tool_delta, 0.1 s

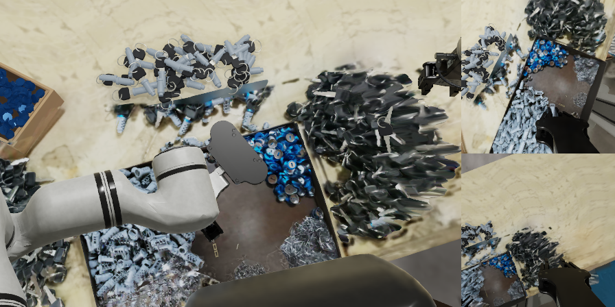R 314 830 294, 0 100 0, 100 0 -6, 35. L -48 943 111, 0 100 0, 61 0 -79, 12. Camera 1016, 0 97 23, 100 0 0

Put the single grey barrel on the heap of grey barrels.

R500500500500500500501 L491491500500500482488
